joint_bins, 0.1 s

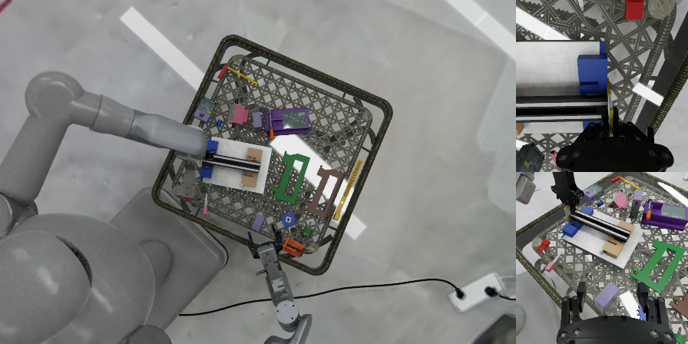R joints 33 89 -59 -107 59 -1 38, 389 -233 183, 39 76 -52, 89 -45 2, 64. L joints -99 14 127 -83 -18 3 -59, 422 74 68, 0 0 -100, -56 83 0, 3. Camera 414 -191 1491, 7 7 -99, 71 -70 0

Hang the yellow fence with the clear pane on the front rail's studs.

128 128 128 128 128 128 128 236 128 128 128 128 128 128 128 0
